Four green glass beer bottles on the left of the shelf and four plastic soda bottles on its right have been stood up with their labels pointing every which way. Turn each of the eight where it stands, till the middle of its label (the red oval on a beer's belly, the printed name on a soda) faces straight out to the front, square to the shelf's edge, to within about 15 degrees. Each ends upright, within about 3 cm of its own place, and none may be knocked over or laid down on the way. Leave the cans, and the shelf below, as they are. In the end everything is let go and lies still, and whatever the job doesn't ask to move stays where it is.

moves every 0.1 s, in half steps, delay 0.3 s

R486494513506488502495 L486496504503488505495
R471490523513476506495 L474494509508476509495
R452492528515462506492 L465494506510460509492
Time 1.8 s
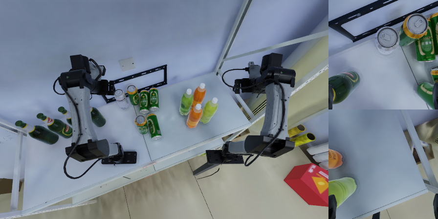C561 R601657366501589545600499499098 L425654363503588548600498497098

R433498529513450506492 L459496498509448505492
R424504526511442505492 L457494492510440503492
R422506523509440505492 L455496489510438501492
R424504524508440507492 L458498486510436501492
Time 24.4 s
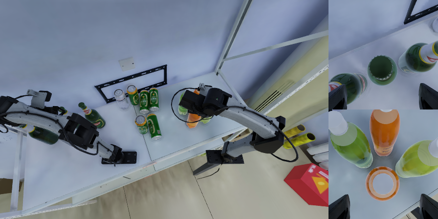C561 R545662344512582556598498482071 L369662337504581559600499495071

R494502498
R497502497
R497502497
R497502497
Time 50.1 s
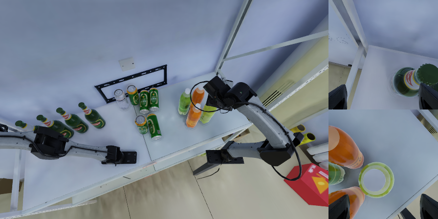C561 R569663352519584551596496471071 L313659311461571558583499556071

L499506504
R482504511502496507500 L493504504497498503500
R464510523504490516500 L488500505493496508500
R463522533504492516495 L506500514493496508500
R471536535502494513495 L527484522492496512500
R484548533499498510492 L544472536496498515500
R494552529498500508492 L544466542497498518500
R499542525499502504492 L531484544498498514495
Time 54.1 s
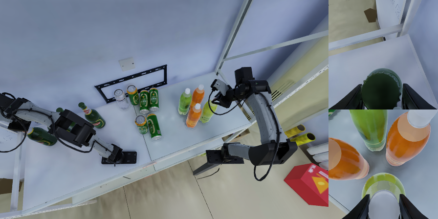C561 R566671358454584528551499586029 L322673322435575492488500599039

R489504474493448510500 L518496466487434500500
R488504476493456510500 L520494466485434500500
R490504478493464510500 L522494467485436500500
R495506482492476506500 L522492469485442500500
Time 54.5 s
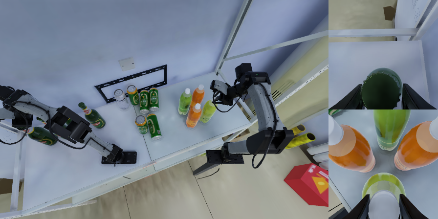C561 R566671357448584514525499597029 L323673322440576475462501593039

R503510484491484504500 L521492471485448502500
R501510490493492502531 L517490472485458500500
R501510496495498503531 L512490474485466500500
R499492489490512505530 L511494482490478499500
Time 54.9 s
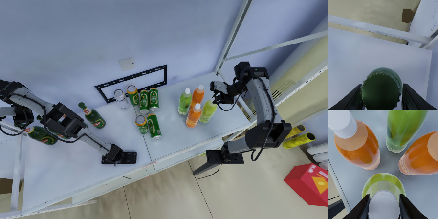C561 R565671357447584506510499600029 L323673323448576460439501579039

R495474482486522506512 L513496491492486500500
R501456484486536504506 L509494492494494500521
R504442485491548502500 L502492492493498502521
R523448494499554502500 L504480493490506497525
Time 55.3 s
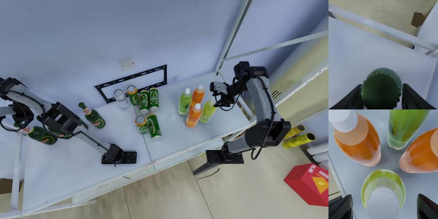C561 R566672357449586504509500600068 L322673323454576453429500570039

R539460501507556504500 L508468494490516493513
R551476482501556504500 L497442503497530497507
R557488462492556506500 L488428513502540501500
R536498456487540509500 L491438510503534503500
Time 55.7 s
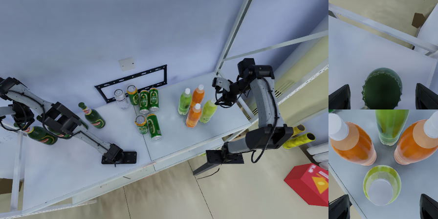C561 R569665357453587514529500596071 L322672323454576453429500570068

R533500459487538509500 L518446482505536504500
R534500468489538509500 L548456458505540504500
R533500472491536510500 L551456452505536504500
R528496475495532509500 L539446457507536510500
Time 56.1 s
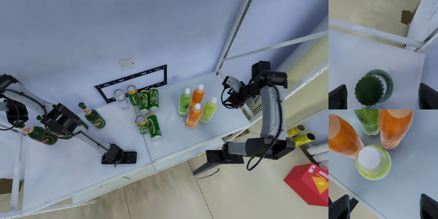C561 R579662354460588527553498585071 L320666325448577462441499581071

R519496476497526510500 L525456470505534510500
R514496479497524510500 L529486471501532502500
R510498480497520510500 L526488474500528500500
R505500483497518510500 L523484479501524502500
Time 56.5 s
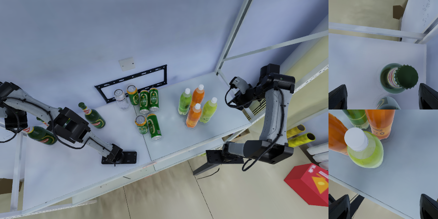C561 R586661352466589532567499574071 L329661317443578473454497589071

R501500484497512510500 L514480487501518504500
R496500486497510510500 L514482487501514504500
R496502486497508512500 L512486487499510504500
R493500488497508512500 L513488483499508502500
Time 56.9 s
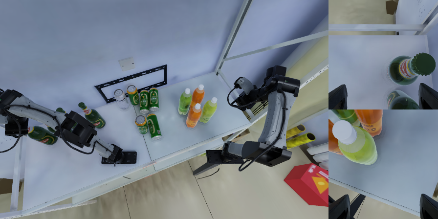C561 R590660351470589536574498567071 L334661312442579481465497594071

R494500486499508510500 L514486481499506504500
R491500487499506510500 L514484481499506504500
R494500486499506510500 L516486482499506504500
R493500488499506510500 L511486484499504504500
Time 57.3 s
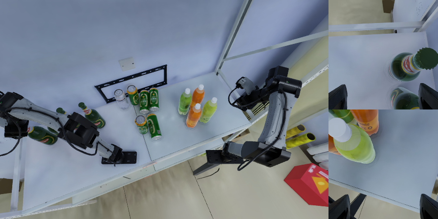C561 R591660350471589536577498564071 L335660311442580484470497595071

R489502488499504512500 L507488490
R487500488499502510500 L506488493
R487502488499502510500 L506488495
R485502487499502512500 L504488495
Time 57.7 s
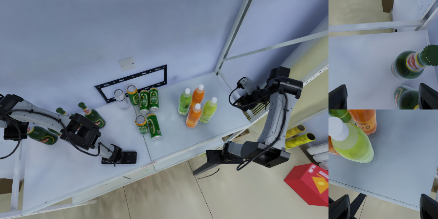C561 R593660350472589537578498562071 L337660308442580485472497596071

R486502490499502512500 L504488495
R484502489499502512500 L506488495
R484502489499502512500 L504488495
R484502489499502512500 L504488493
R484502489499502512500 L506488493
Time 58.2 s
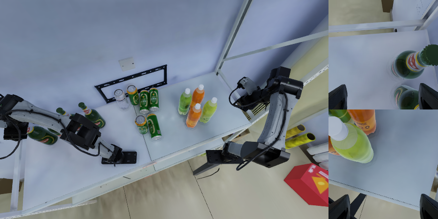C561 R593660350473589538578498562071 L337660308442580485472498596071

R484502489499502512500 L506488495
R484502489499502512500 L504488493
R484500491499500510500 L504488493
R485498494499500510500 L504488493
R489498495498500508500 L504488493
R489500495498500506500 L506488493
R491500495498498506500 L504490495
